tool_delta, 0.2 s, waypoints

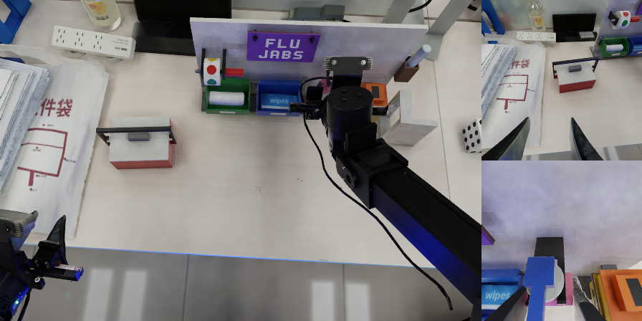R 177 633 357, 3 50 86, 100 -1 -4, 40. L -278 552 89, 13 50 85, 99 -1 -14, 40. Camera 759, 1 95 31, 100 -1 0

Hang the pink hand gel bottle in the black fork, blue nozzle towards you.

R497500511501501500488 L500500500500500500501
